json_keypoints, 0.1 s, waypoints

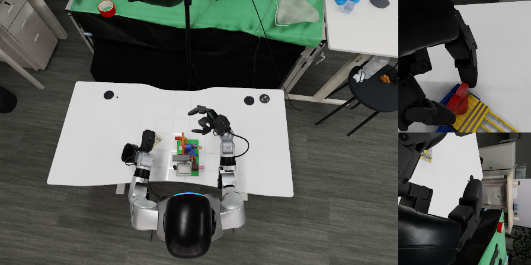R 362 -7 257, -19 98 -3, 96 19 19, 60, tips 1 49 136, -2 120 131, -42 45 65. L 307 254 50, 19 -15 -97, -50 -87 3, 36, tips 13 -62 127, 11 -107 133, -36 -43 61. Camera -3 -33 1091, 36 0 -93, -2 -100 0
{"right": {"points": [384.5, -124.7, 259.9, 323.6, -14.4, 249.2, 400.9, 0.6, 264.6], "thumb": [0.5, 48.9, 135.5], "index": [-2.1, 120.3, 130.6], "middle": [-42.4, 45.3, 64.6]}, "left": {"points": [283.4, 271.1, 166.2, 292.9, 229.3, 50.6, 320.8, 277.8, 48.9], "thumb": [13.0, -62.3, 127.3], "index": [11.5, -106.7, 132.7], "middle": [-36.3, -42.7, 60.6]}}

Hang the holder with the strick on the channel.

{"right": {"points": [384.9, -124.2, 259.5, 321.1, -14.5, 248.7, 403.2, 1.7, 265.2], "thumb": [0.7, 49.8, 135.5], "index": [-1.9, 119.5, 130.6], "middle": [-42.4, 45.3, 64.5]}, "left": {"points": [284.1, 267.6, 165.4, 301.6, 242.3, 49.0, 312.0, 259.5, 48.6], "index": [11.4, -107.0, 132.8], "middle": [-36.3, -42.7, 60.5]}}
